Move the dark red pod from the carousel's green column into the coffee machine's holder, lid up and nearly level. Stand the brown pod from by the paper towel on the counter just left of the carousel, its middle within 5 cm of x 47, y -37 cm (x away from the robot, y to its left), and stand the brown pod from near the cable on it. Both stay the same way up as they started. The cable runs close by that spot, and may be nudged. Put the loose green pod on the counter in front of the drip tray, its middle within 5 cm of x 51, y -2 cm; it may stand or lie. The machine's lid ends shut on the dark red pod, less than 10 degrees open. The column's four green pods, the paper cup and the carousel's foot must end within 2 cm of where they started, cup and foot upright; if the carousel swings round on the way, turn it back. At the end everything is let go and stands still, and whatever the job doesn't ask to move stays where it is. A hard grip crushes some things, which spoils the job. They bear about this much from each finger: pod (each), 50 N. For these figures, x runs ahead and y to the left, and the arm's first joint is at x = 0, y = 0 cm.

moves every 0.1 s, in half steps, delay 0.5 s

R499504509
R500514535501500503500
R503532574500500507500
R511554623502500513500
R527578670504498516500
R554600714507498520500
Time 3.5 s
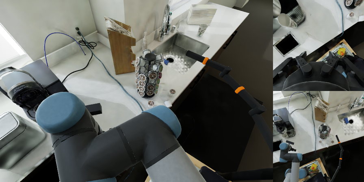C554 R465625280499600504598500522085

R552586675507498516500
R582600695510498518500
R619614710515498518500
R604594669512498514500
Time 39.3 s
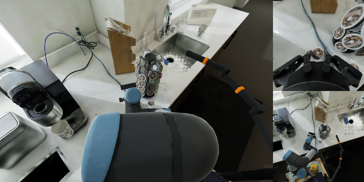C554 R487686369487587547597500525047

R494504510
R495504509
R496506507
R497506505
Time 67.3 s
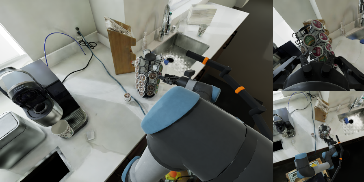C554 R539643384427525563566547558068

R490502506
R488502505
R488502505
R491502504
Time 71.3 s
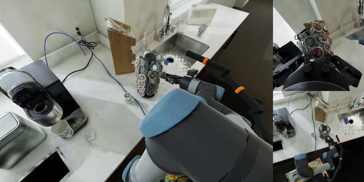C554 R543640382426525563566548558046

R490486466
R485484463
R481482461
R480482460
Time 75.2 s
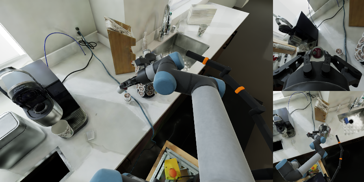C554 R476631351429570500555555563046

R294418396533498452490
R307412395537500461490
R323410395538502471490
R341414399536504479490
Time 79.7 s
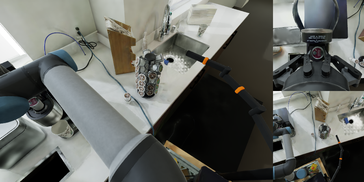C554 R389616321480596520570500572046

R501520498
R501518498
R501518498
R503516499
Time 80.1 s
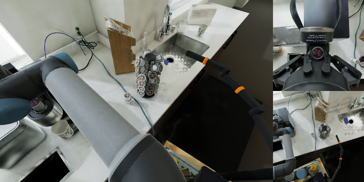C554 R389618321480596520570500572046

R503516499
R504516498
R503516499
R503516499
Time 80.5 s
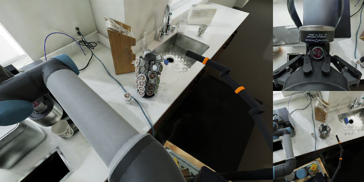C554 R389620321480596520570500572046

R503514499
R503514499
R503514499
R503514499
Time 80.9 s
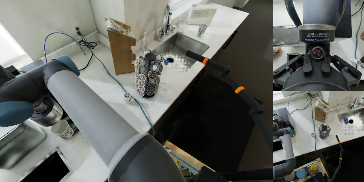C554 R389621321480596520570500572046

R503514499
R503514499
R503512499
R503510499
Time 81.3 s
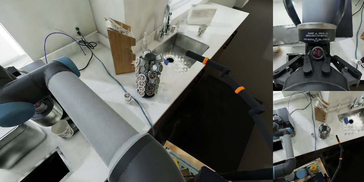C554 R389622321480596520570500572046

R503508499
R503508499
R503506499
R503504499
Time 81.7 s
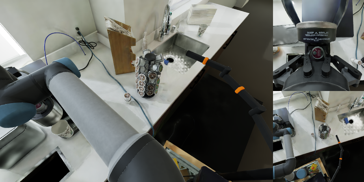C554 R389623321480596520570500572046

hold
hold
hold
hold
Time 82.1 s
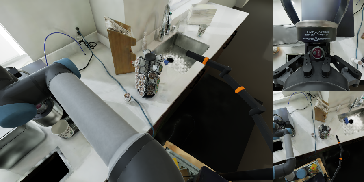C554 R389623321480596520570500572046

hold
R500498500500500500514
R500498500500500500514
R500498500500500500514
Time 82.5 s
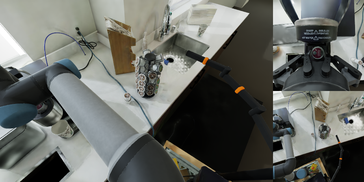C554 R389624321480596519570500572046

R500498500500500500514
R500498500500500500513
hold
hold
hold
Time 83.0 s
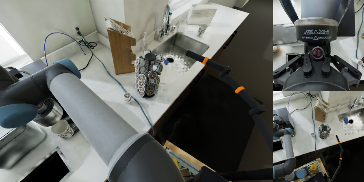C554 R389624321480596519570500572047

hold
hold
hold
hold
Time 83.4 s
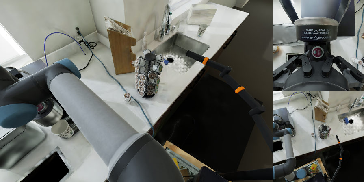C554 R389624321481596519570500572060

R505478496
R510456492
R513416487
R516378484
R506358494
R496346502
R489366510
R485390514
R486428512
R490458508
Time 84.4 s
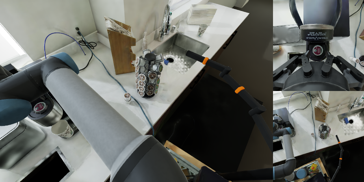C554 R391616319481596519570500572060

R492480505
R496492502
hold
hold
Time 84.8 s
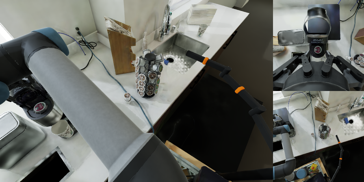C554 R390599320480596519570500572060

hold
hold
hold
hold
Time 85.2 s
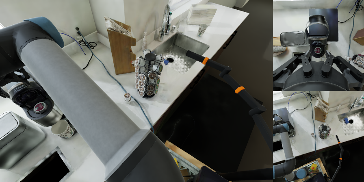C554 R389595321480596519570500572060

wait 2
R486488512502500504460
R473476526504500505460
R447452550508500510460
R425432572512500512490
R429436569512500512460
R435446562510500511466
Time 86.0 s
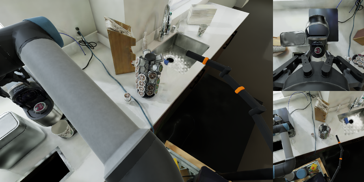C554 R389595321481596519570500572060

R448462548508500507479
R457472542506500506480
R462478536506500506490
R464480532504500505500
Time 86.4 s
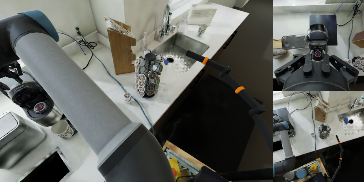C554 R383590326478595522570500572028

R464486532504500505500
R464490532504500505500
R464494532504500505499
R464496532504500505499
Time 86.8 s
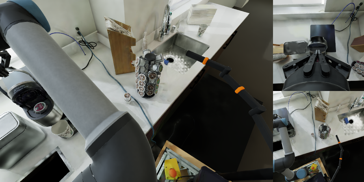C554 R377585333474593525570500572002

R463496534504500505499
R469498528
R469500528
R469504528502500504499
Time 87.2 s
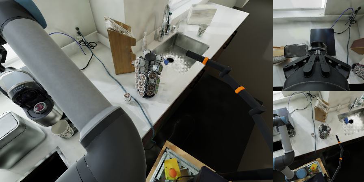C554 R372583337473592527570500571001

R468508530
R467510532504500505499
R470510527
R474516524
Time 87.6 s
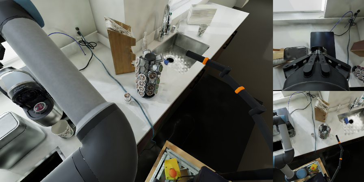C554 R368583342471591529570500571001

R476522521
R478530522
R481528517
R484530516
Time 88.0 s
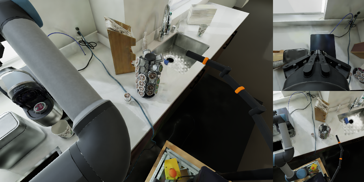C554 R365584345470591530570500571001

R485534514
R485540514
R486536512
R486538512
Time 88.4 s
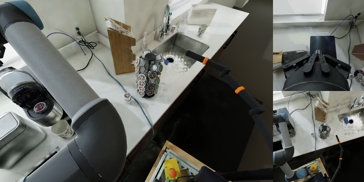C554 R362587348469590530570500571001

R487540511
R488540512
R499526502
R508512491
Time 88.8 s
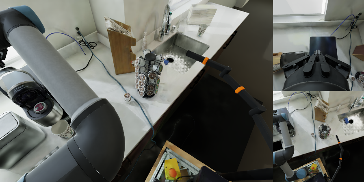C554 R360591349469590531570500571001

R518498481
R518490481
R523482477
R527478474
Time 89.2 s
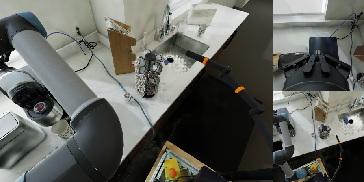C554 R358594351469590531570500571001

R529474471
R533474468
R528476472
R529476471
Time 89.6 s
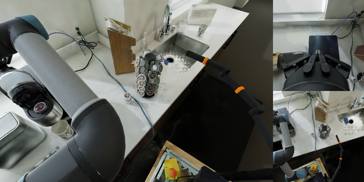C554 R360596349469590530570500571001

R530478469
R533478468
R534476467
R529480471
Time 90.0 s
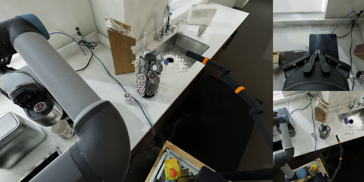C554 R363593346469590530570500571001

R530480469
R531482467
R534484467
R536484463
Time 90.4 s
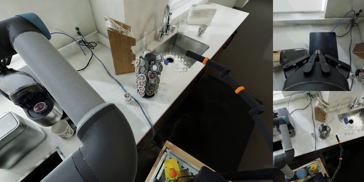C554 R366592343469590530570500571001

R530486469
R531488467
R533490468
R535492465
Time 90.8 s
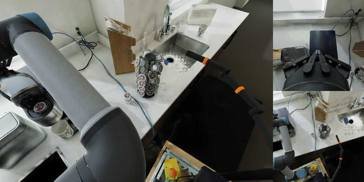C554 R370590340469590530570500571001

R536494463
R530494469
R530496469
R531498467
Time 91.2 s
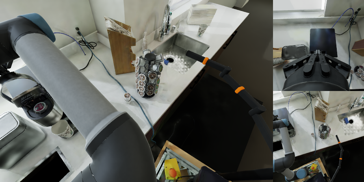C554 R374589336469590530570500571001

R534500467
R536502463
R530500469
R530504469
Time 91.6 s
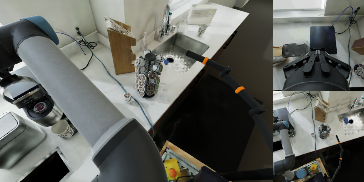C554 R377589332469590530570500571001

R531506467
R534508467
R535510465
R530508469
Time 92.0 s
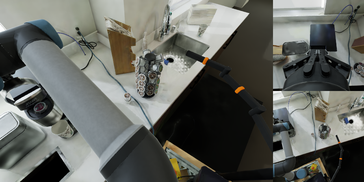C554 R381590329469590530570500571001

R529508471
R526510471
R526510471
R525512473
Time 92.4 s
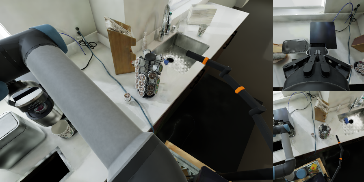C554 R384591326469590530570500571001

R524512475
R523510477
R520510477
R518508481
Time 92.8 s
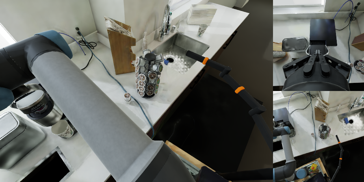C554 R387593323469590530570500571001

R516508481
R515508483
R514506485
R514506485
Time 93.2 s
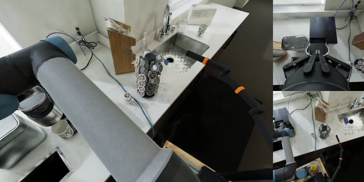C554 R390594320469590530570500571001

R513504487
R510504487
R508502491
R508500491
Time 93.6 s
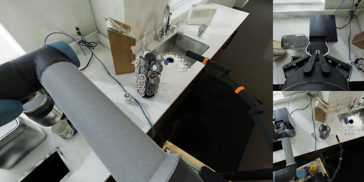C554 R392596318469590530570500571001

R508500491
R508500491
R508500491
R507502492
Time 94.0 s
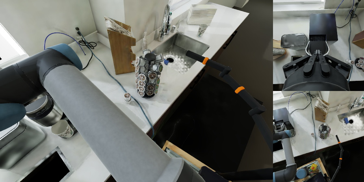C554 R393597317469590530570500571001

R507502492
R507502492
R507502492
R507500492
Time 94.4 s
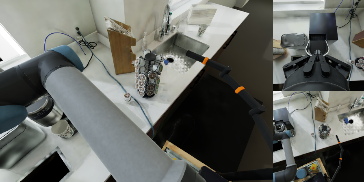C554 R394598316469590530570500571001

R507500492
R507500492
R507500492
R505500491
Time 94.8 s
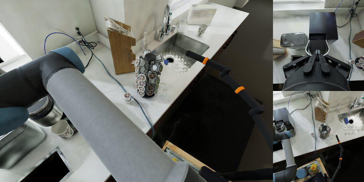C554 R395598316469590530570500571001

R504500493
R503498495
R503498495
R503496495
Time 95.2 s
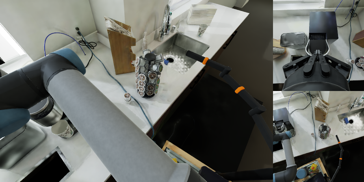C554 R395599315469590530570500571001

R502496497
R502496497
R502496497
hold
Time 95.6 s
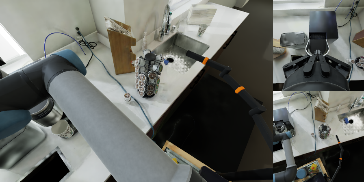C554 R395599315469590530570500571001

hold
hold
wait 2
R500480500500500500540
R500458500500500500540
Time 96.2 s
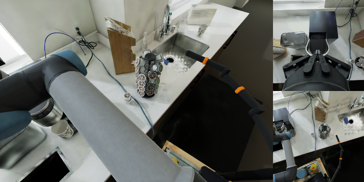C554 R396599314469590531570500571001

R517424482500500500540
R534398467500500500540
R550384451500500500540
R562378439500500500540
R557394443500500500540
